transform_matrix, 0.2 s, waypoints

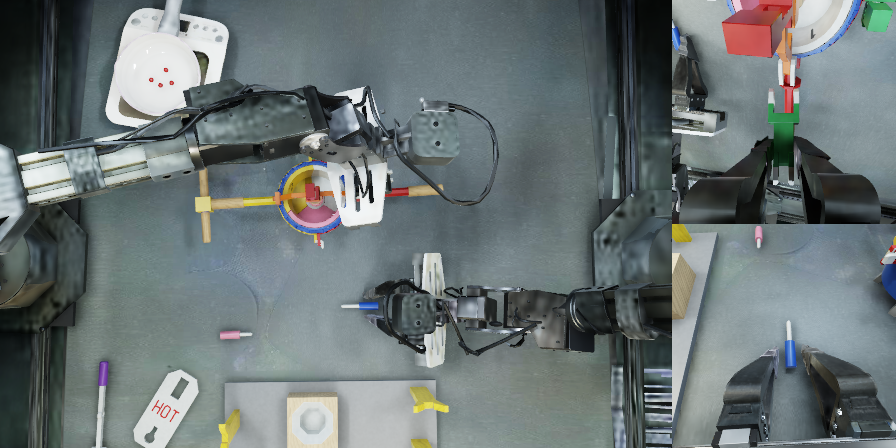R -66 -47 12, -1 82 -57, 100 1 0, 22. L 100 -47 150, -12 -38 -92, 99 7 -16, 13. Camera 0 7 849, 7 0 -100, 0 -100 0
right matrix: -0.004 1.000 -0.013 -0.066 0.573 0.013 0.820 -0.047 0.820 -0.004 -0.573 0.012; gripper: 0.022
left matrix: -0.121 0.985 -0.120 0.100 0.922 0.067 -0.382 -0.047 -0.368 -0.157 -0.916 0.150; gripper: 0.013

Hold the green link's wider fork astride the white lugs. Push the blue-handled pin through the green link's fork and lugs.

right matrix: 0.000 1.000 -0.007 -0.066 0.573 0.006 0.819 -0.047 0.819 -0.004 -0.573 0.012; gripper: 0.000
left matrix: -0.120 0.985 -0.122 0.100 0.922 0.065 -0.381 -0.047 -0.368 -0.158 -0.916 0.149; gripper: 0.000
